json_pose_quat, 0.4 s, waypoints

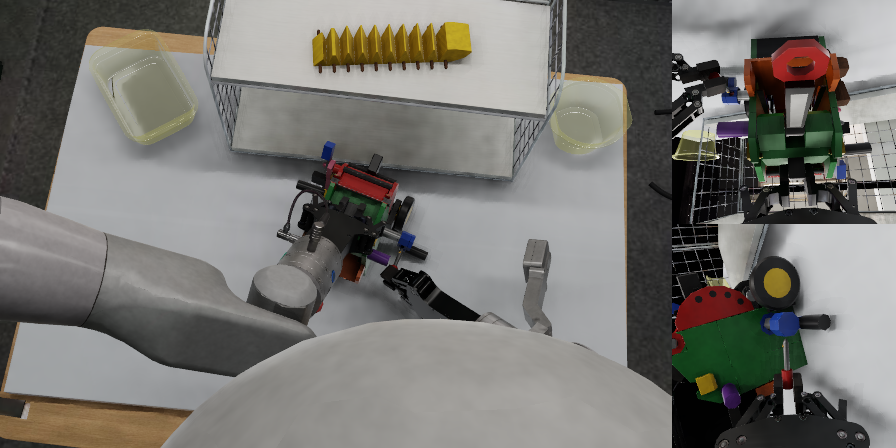R 359 -10 44, 52 74 -43, -29 -32 -90, 9. L 411 52 132, 67 -21 -71, 29 96 -1, 14. Camera 96 34 1021, 32 4 -95, 11 -99 0
{"right": {"position": [0.359, -0.010, 0.044], "rotation": [0.514, -0.799, 0.274, -0.146], "gripper": 0.009}, "left": {"position": [0.411, 0.052, 0.132], "rotation": [0.377, 0.134, 0.915, -0.059], "gripper": 0.014}}

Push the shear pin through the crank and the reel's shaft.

{"right": {"position": [0.365, -0.011, 0.044], "rotation": [0.515, -0.799, 0.273, -0.147], "gripper": 0.000}, "left": {"rotation": [0.376, 0.134, 0.915, -0.060], "gripper": 0.000}}
